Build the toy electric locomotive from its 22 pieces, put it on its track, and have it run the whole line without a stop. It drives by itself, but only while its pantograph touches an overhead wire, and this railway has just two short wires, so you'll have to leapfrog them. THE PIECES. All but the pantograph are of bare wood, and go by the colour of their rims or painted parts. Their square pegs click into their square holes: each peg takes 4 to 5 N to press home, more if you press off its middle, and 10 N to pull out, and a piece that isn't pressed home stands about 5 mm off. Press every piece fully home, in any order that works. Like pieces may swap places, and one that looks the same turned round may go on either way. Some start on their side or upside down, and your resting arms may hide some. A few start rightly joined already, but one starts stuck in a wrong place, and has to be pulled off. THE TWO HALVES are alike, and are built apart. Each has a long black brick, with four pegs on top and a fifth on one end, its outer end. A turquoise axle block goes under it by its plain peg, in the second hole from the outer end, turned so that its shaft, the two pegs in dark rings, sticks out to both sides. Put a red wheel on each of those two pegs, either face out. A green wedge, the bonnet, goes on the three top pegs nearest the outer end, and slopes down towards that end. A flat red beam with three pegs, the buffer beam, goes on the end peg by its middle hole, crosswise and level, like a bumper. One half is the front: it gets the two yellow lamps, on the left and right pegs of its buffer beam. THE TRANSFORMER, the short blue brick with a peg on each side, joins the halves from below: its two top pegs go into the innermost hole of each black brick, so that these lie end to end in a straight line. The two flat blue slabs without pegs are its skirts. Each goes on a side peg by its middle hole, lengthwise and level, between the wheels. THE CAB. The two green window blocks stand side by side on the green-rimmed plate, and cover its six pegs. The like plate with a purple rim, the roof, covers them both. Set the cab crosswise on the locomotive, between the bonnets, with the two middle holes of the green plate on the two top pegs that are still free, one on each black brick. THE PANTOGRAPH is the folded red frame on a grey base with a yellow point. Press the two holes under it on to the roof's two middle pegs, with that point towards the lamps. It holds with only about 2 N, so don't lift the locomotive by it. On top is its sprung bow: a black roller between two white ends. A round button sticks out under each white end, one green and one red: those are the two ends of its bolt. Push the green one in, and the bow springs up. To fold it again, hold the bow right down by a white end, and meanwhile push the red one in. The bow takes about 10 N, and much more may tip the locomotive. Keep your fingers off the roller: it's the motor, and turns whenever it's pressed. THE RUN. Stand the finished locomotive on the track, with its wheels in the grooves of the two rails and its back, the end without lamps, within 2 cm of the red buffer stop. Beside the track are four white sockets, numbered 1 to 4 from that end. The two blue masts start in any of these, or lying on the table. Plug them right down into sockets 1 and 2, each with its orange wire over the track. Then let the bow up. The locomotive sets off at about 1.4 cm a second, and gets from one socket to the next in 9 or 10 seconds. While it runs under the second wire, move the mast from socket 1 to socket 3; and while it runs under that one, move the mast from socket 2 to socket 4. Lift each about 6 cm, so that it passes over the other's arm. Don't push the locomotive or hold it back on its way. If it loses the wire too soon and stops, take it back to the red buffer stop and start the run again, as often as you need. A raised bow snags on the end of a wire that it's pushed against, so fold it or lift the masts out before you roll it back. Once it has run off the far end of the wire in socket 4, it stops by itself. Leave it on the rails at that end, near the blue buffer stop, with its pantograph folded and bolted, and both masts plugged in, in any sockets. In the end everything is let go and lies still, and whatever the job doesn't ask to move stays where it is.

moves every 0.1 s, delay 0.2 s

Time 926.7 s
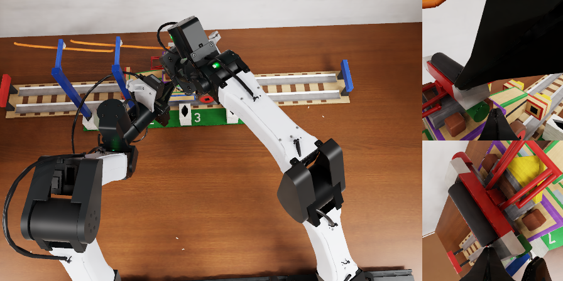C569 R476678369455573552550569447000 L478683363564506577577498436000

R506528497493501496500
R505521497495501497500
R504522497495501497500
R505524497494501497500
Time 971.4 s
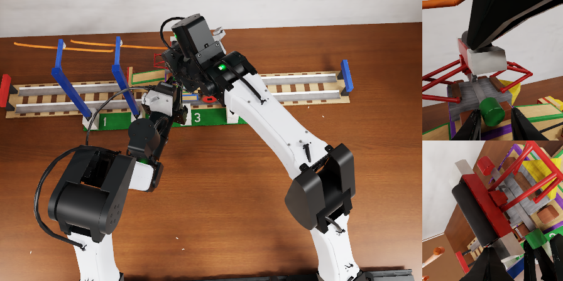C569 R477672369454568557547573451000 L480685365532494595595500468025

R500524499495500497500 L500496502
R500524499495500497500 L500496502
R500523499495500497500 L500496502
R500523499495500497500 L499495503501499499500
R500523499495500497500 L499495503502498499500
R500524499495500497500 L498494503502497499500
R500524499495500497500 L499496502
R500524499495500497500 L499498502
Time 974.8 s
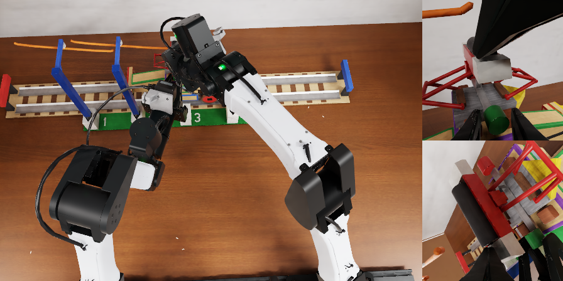C569 R477672369454568557547573451000 L479683366529492595596500471025

R500524499495500497500 L500502500
R500524499495500497500 L500502500
R500524499495500497500 L500502500
R500524499495500497500
R500524499495500497500
R500524499495500497500
R500523499495500497500
R500524499495500497500
R500524499495500497500 L500500500500500500494
R500524499495500497500 L500500500500500500494
R500524499495500497500 L500500500500500500489
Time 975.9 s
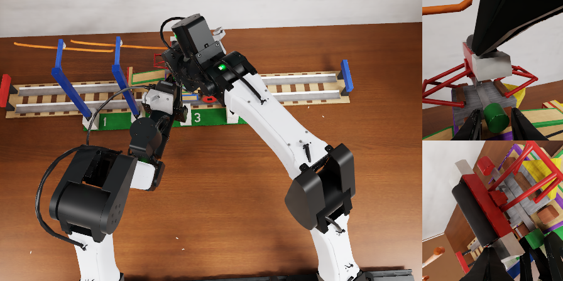C569 R477672369454568557547573451000 L479684366529493595596500471023

R500524499495500497500 L500500500500500500490
R500524499495500497500 L500500500500500500490
R500524499495500497500 L500500500500500499494
R500524499495500497500 L500500500500500499494
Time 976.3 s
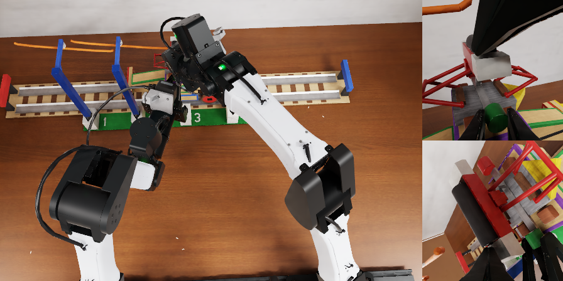C569 R477672369454568557547573451000 L479684366529493595596500471018

R500524499495500497500 L500500500500500500494
R500524499495500497500 L500500500500500500504
R500524499495500497500
R500524499495500497500
R500524499495500497500
R500524499495500497500
R500524499495500497500
R500524499495500497500
R500524499495500497500
R500524499495500497500
R500524499495500497500
R500524499495500497500
R500524499495500497500
R502539497492500494500 L500500500500504500500
R504554494489500492500 L500500500500507501500
R504555494489500492500 L502500499500508501500
R506569491485500489500 L502500499500507501500
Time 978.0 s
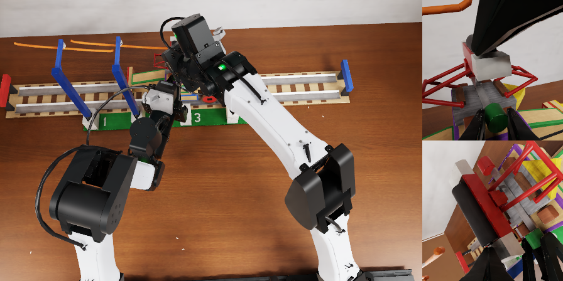C569 R477672369454568557547573451000 L479684366529493595596501471018

R508582488482500486500 L503500499500506501500
R508580489482500487500 L502500499500506501500
R508574489484500488500 L502500499500505501500
R510582486481500486500 L502500498500505501500
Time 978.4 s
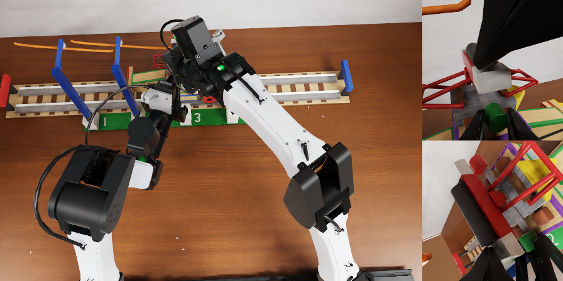C569 R477675369455570556548571449000 L479684366532493595595501468018

R510577486482500487500 L502500499500505500500
R510574486483500487500 L502500499500505500500
R510574486483500487500 L502500499500505500500
R510574486484500487500 L502500499500505500500
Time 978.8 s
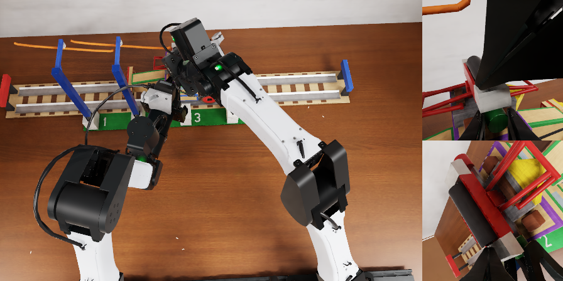C569 R478678368457572554550569448000 L479684366532493594595501468018

R510574487484500488500 L502500499500505500500
R510575486484500488500 L502500499500504500500
R510573486484500488500 L502500499500503500500
R510572487484500488500 L502500499500503500500
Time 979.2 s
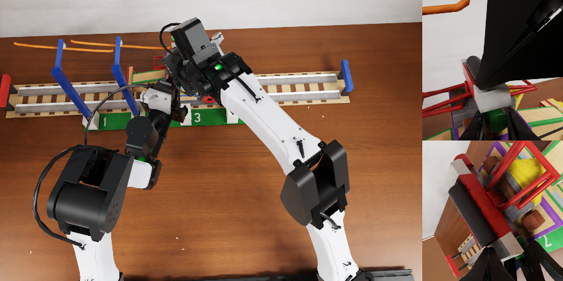C569 R478678368457572554550569448000 L479684366534493594594501466019

R509572487484500488500 L502500499500503500500
R510574487484500488500 L502500499500503500500
R510574486484500488500 L502500499500503500500
R510574486484500488500 L502500499500503500500
R510573487484500488500 L502500499
R500500500500500500500 L500500500500500500500
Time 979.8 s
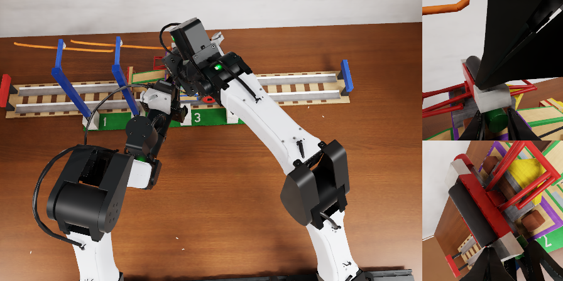C569 R478678368457572554550569448000 L479684366534493594594501466019

hold
R501505499
R501509499
R501513499497500498500
